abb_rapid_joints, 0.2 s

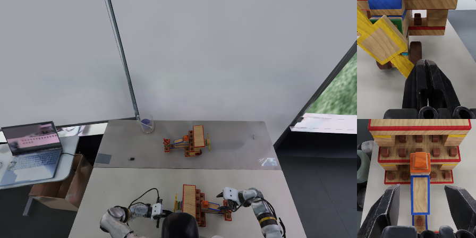R joints -95 -114 104 -12 65 -12 74, 198 -184 178, 7 75 -66, 100 -9 0, 45. L joints -71 63 -127 0 -60 -56 -28, 177 31 76, -8 -97 -22, -100 8 0, 0. Camera -67 -1 1086, 65 -1 -76, -3 -100 -2
T_ROB_R: MoveAbsJ [-94.6,-114.0,104.0,-11.7,64.9,-11.7,73.7], vmax, fine, tool0;
T_ROB_R: g_MoveTo 45.2;
T_ROB_L: MoveAbsJ [-71.5,63.2,-126.9,0.2,-59.9,-56.2,-27.5], vmax, fine, tool0;
T_ROB_L: g_MoveTo 0.0;

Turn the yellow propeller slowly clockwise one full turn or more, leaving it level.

T_ROB_R: g_MoveTo 46.1;
T_ROB_L: MoveAbsJ [-67.5,57.6,-125.2,10.5,-67.4,-58.9,-34.7], vmax, fine, tool0;
